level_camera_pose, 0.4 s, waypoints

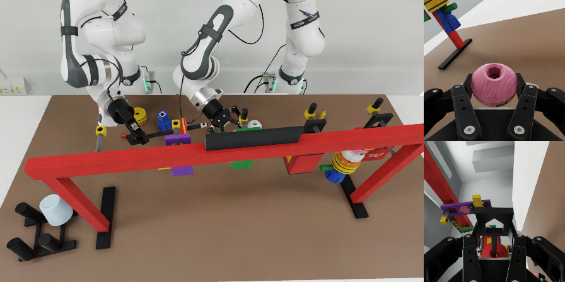R -206 652 483, 62 -4 -78, 12 99 4, 46. L 109 770 576, 66 30 -69, -74 40 -54, 57. Camera 876, 1 81 58, 100 -2 0
R449663371562496422512599504046 L527693394566530431426540446057

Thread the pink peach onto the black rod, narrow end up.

R449663371562496422512599504007 L519664385567486427480591465016
